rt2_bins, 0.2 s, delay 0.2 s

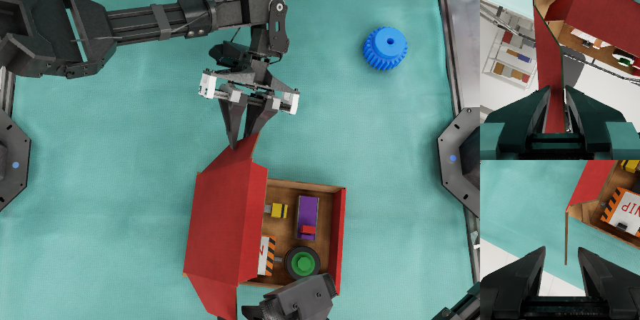R -241 6 196, 38 52 -77, 30 -85 -43, 32. L 14 -3 134, -88 22 -42, -4 -91 -40, 14. Camera -160 13 786, 22 -2 -98, -1 -100 2

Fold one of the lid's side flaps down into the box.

0 128 128 127 128 128 128 132 128 128 128 128 128 128 202
